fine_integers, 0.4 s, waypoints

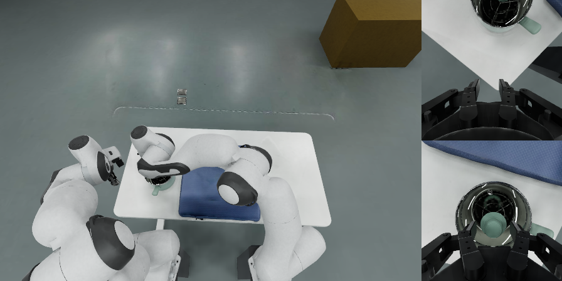R 408 305 136, 1 -2 -100, -97 -26 0, 55. L 308 475 209, 0 -1 -100, -77 -64 1, 34. Camera -80 12 1181, 53 2 -84, 3 -100 0
40845,30455,13625,24865,-19077,245,5506,30834,47513,20939,28378,-13288,10,3360

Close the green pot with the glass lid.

40779,30109,19104,24860,-19111,156,5783,30838,47513,20945,28377,-13291,9,3359
